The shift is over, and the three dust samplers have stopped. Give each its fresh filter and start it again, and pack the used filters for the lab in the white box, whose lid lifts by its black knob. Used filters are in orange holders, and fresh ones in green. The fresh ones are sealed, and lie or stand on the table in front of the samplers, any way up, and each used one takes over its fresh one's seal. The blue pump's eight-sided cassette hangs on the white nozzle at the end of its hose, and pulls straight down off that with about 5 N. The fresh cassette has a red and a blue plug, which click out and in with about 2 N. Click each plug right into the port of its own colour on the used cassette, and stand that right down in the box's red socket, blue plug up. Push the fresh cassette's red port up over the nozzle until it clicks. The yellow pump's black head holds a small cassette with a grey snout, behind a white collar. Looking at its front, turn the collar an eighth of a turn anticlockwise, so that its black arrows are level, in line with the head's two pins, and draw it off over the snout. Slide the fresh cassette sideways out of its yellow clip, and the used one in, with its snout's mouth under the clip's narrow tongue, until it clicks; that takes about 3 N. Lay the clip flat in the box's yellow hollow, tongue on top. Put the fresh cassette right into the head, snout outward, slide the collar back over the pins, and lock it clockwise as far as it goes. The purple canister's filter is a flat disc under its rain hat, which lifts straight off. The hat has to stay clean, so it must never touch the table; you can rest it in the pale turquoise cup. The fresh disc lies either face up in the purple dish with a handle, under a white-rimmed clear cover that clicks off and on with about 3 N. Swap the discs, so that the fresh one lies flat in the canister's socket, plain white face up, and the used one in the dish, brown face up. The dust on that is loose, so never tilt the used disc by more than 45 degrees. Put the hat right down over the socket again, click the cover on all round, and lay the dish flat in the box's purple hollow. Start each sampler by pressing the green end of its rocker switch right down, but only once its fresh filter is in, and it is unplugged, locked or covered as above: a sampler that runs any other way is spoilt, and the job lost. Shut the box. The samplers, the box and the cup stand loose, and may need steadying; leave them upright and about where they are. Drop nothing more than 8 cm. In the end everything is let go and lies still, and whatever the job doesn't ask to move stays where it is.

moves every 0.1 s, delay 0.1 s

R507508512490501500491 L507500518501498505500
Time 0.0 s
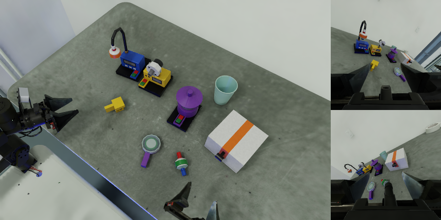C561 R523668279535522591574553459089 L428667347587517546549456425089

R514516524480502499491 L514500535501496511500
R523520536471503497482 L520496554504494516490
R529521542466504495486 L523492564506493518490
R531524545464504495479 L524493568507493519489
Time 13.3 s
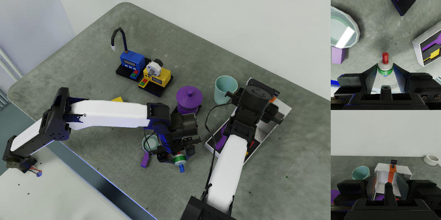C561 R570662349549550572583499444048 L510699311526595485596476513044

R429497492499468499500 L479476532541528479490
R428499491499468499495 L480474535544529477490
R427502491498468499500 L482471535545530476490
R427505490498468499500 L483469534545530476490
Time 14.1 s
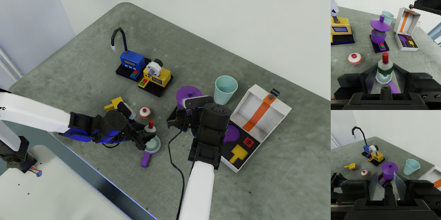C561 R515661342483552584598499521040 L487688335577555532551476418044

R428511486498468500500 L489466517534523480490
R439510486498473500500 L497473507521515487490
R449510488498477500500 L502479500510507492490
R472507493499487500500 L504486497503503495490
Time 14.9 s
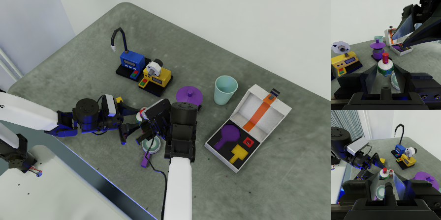C561 R485665337449554567580499561036 L482680342592529526527500404044

R498501499 L502495499
R498501499 L501497500
L501498500
hold
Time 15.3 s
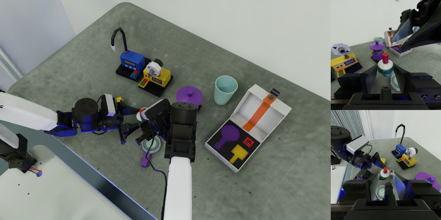C561 R484665336448554567579500562036 L483679341593528525526500404044

hold
hold
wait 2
R496505505500501501500
R492510510500502501500
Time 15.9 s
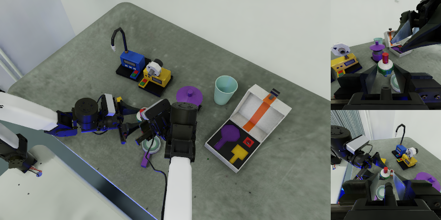C561 R484666337448553567579500562036 L483678342593527525526500404044

R491511512
R492509512500503501500
R494507512
R495507511
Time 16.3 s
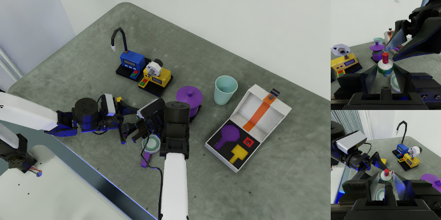C561 R480670340448553567579501561036 L483679342593527525526500404044

R498503507
R500498505
R501497504501501500471
R501497503501501500471
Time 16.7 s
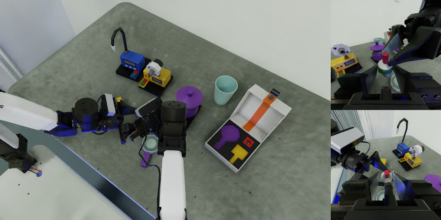C561 R479672342448553567579502561030 L483679342593527525526500404044

R501498502501501500484
R500497502501501500493
R500498501501501500494
R500498501501501500494
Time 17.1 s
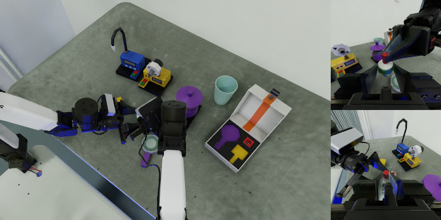C561 R479672342448553567580501560014 L483678342593527526526500404044

R501494501
R501491500
R500487500
R500485500 L499502500
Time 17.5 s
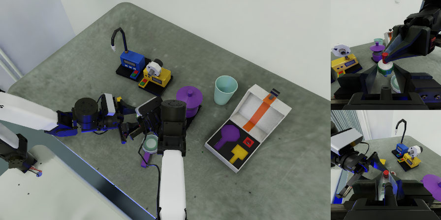C561 R480671342449554567580501559014 L483678342593526526526500404044

R500478499 L498504500
R501472498 L498506500
R509477488 L499504500
R517490476
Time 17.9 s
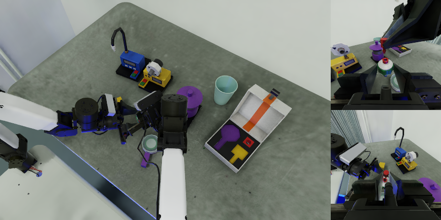C561 R480663342449552569580500559014 L483679341593528525526500403044

R514499481 L493497518500495499490
R504501491 L485498536500489499490
R497514506498503500490 L477498555501483499490
R496525517499507500490 L473498564501481499490
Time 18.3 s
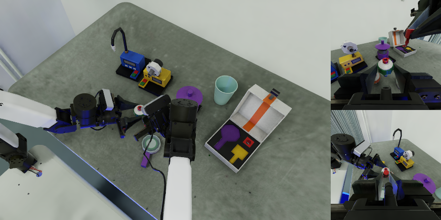C561 R484661338450552569581501559014 L479679350590528532534500406044

R496537530499513499490 L471496569501479499490
R497542538500518499490 L472496568500480499490
R496542540500519500490 L472496567500481499490
R497541540501520500490 L470498567500481499490
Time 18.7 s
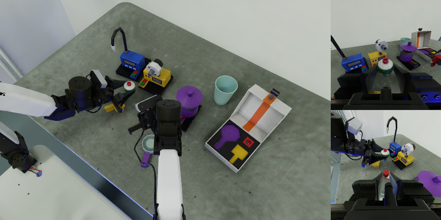C561 R481678350464554576590500543014 L467679379577527558560501420044

R499534534501517500490 L471499563500483499490
R500525529501514500490 L472498559500485499490
R502511517501509501490 L477496549500488499490
R503504506501504500490 L481497541500491499490
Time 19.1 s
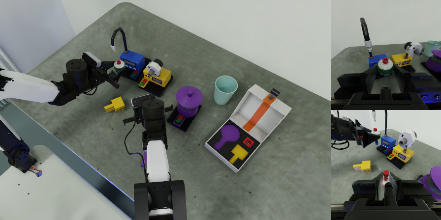C561 R480689360477555581596500527014 L456679403563527573576501435044

R502500502 L490499522500495499490
R502501501 L496499508
R502502500 L501498502
R502502500 L501498501
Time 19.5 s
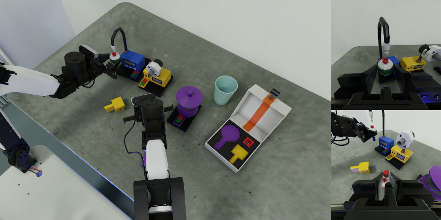C561 R480689361478554581596500527014 L453679408559528575578501438044

R501502500 L501497501
L501497501
L500498501
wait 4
R498506499501500501490 L501496501
R497513497 L502493501
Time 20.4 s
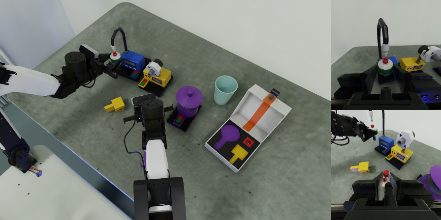C561 R480689361478553582596500527014 L454679408560527575578500438044

R498510497 L501495500
R498503499
R499498501
hold
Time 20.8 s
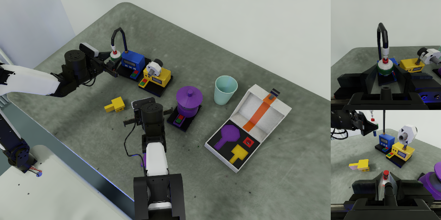C561 R480692360478553582596500527014 L454677408560527575578500438044

hold
hold
hold
L500498500
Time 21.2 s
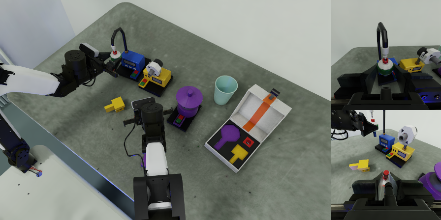C561 R480692360477553582596500527014 L454677408560527575578500438044

R499500500500500501490 L499497500
R499502500 L500493500
R499503500 L500490501
R499508499 L500488501
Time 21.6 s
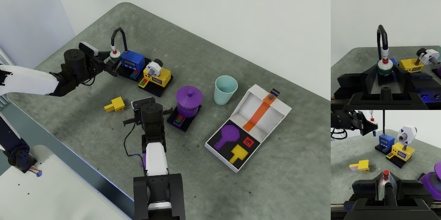C561 R480692360477553582596500526014 L454675408560527575578500438044

R500511499 L499488500
R500513500 L500489501
R500513501 L500490502
R500511499 L500489502503500498490
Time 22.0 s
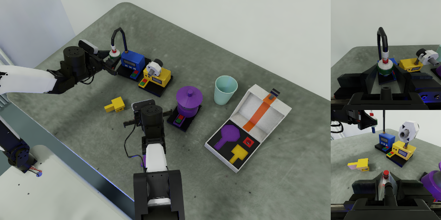C561 R479695361477551583596500526014 L454675408559530574578500438044

R501511496 L501489502503500498490
R501506497 L500489502503500498490
R500503499 L500489502503500498490
R500502499 L501490502503500498490
